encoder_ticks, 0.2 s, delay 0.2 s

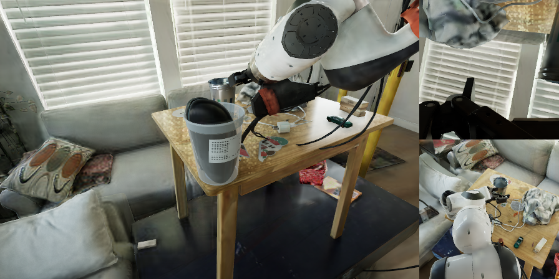R joints -2 -9 27 -135 -85 129 109, 587 104 134, 76 -53 -38, 50 85 -19, 88. Camera 163 590 284, 70 -53 -48, -63 -78 -7
2020,1941,2361,513,1082,3514,3288,88

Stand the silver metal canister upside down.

1999,1940,2321,482,816,3721,3504,88
